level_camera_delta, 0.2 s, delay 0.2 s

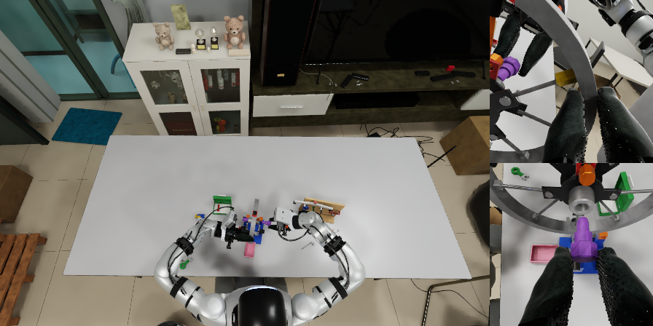R 104 935 264, -76 64 13, 17 0 99, 18. L 27 897 206, 98 1 -17, -15 -49 -86, 10. Camera 1169, 0 87 49, 100 0 0

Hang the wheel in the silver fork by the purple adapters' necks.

R491500501501500503482 L500500500500500500490
